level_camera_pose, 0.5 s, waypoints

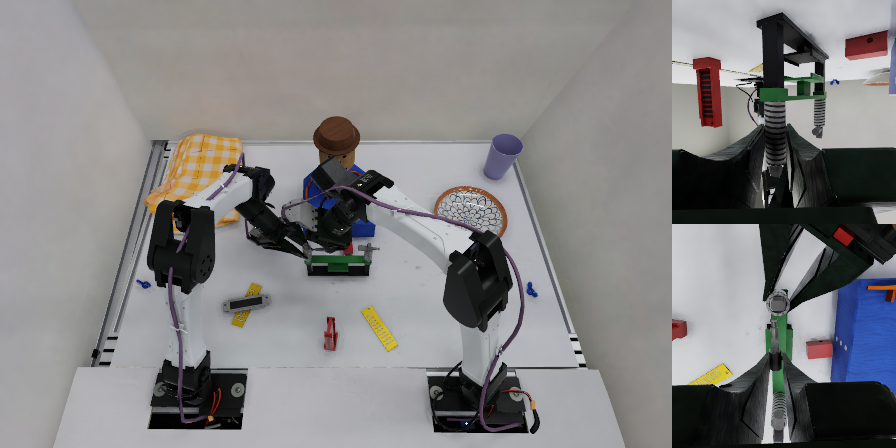R -35 795 432, -51 86 -1, -1 0 100, 12. L -94 834 440, 61 71 -36, 51 0 86, 22. Camera 935, -2 85 53, 100 2 0
R491699358449586499499500600012 L477709360561571464551500586022

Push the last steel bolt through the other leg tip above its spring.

R491699358449586499499501600000 L476713361558574465552499585000
